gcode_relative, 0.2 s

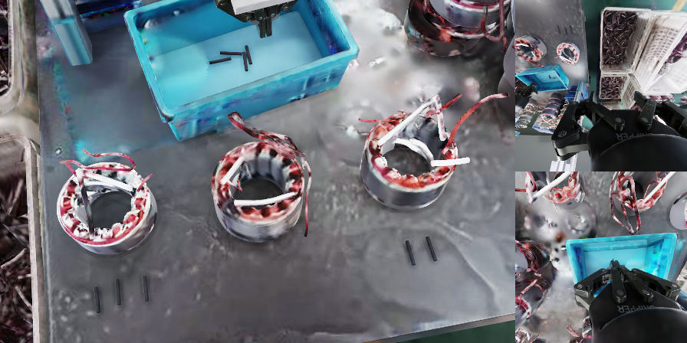R 559 -126 141, -3 0 -100, -4 100 0, 4. L 348 353 394, 47 0 -88, 2 100 1, 88. Camera -1 4 856, 44 -8 -89, -25 -97 -3

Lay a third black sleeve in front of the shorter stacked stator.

T1 G91 G1 X-26.2 Y-14.7 Z-0.3 A-0.3 B1.0 C-0.7 S0.0
